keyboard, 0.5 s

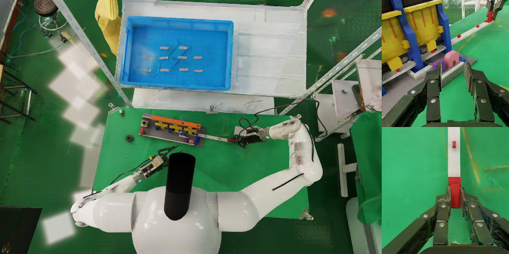R 253 1280 322, -49 87 8, 20 1 98, 12. L -59 1271 268, 80 15 58, 58 10 -81, 31. Camera 1347, 1 95 30, 100 -1 0

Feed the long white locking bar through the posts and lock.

R> a15 w3 x12
